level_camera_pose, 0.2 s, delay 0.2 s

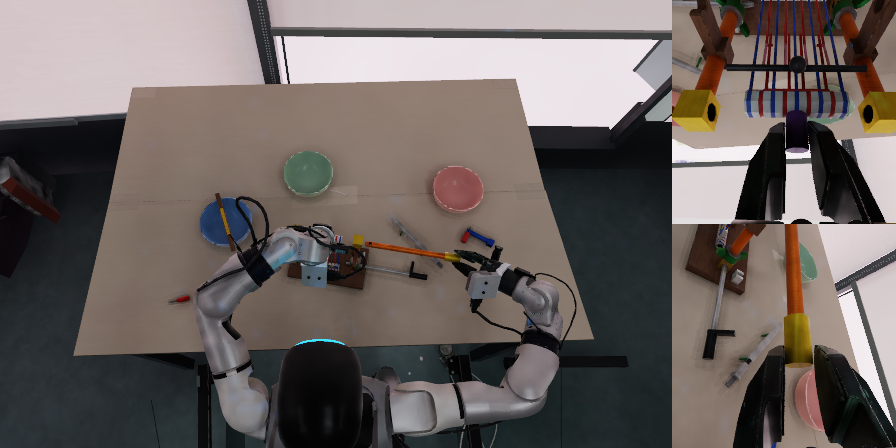R 256 881 293, -71 43 56, 14 -69 71, 17. L -22 862 338, 8 88 48, -99 -1 17, 14. Camera 1077, 0 92 39, 100 0 0
R564720323429543556514431571017 L495715335508588548401499517014

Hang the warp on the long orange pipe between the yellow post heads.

R564720324430544557515431571002 L495714335509585553402500518000
